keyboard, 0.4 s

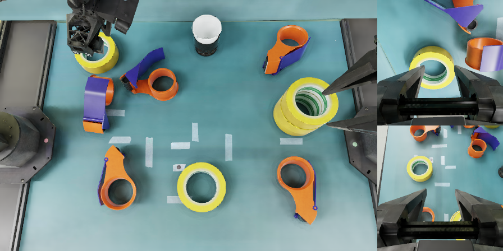R 199 356 128, -71 70 0, 1 1 100, 44. L -232 552 378, 2 100 2, -21 2 -98, 46. Camera 679, -4 96 28, 100 4 0

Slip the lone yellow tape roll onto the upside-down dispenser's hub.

L> a46 f13 s3 k1 e5 j1 x1
